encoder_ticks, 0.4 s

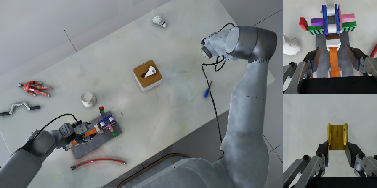R joints 34 51 -148 70 -141 3 7, 484 -566 72, 24 -22 -94, -96 -19 -20, 30. L joints -16 -33 89 -100 -41 12 30, 374 131 144, 3 -51 -86, -100 -4 -1, 50. Camera 143 0 1365, 21 -12 -97, -48 -88 0
2429,2624,368,2842,447,2078,2125,30,1867,1673,3060,914,1584,2180,2395,50

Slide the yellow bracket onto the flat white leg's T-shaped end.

2472,2582,449,2913,576,2161,2184,0,1867,1673,3060,914,1584,2180,2395,50
